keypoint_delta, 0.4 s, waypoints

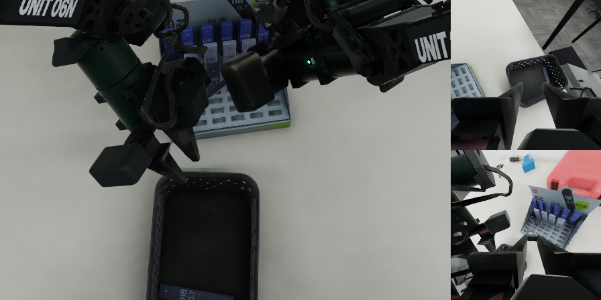R 36 652 394, -61 73 30, 70 32 64, 17. L -43 693 282, 49 76 -43, -39 -26 -88, 32. Camera 838, 1 92 40, 100 -1 0

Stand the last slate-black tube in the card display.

R486487547570541522555529484 L524506405451538523443538537
